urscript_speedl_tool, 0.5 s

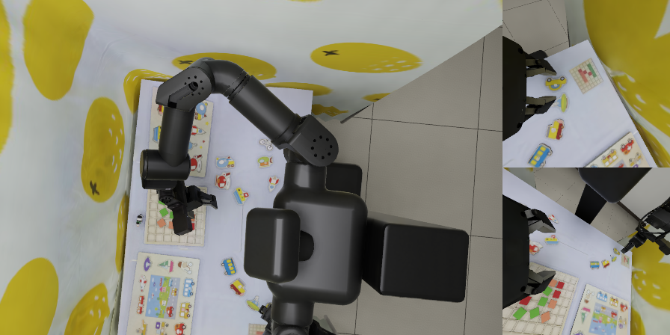R -147 1273 -74, 43 82 -38, -88 29 -37, 80. L 68 1396 -445, -14 96 -23, -82 2 57, 46. Camera 1473, 0 100 5, 100 0 0

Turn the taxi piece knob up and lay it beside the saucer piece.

speedl(in_tool([0.000, 0.000, 0.000, 0.00, 0.00, 0.00]), a=5) # right
rq_move(62) # right
speedl(in_tool([0.010, -0.001, -0.037, 0.00, 0.01, 0.01]), a=5) # left
rq_move(136) # left
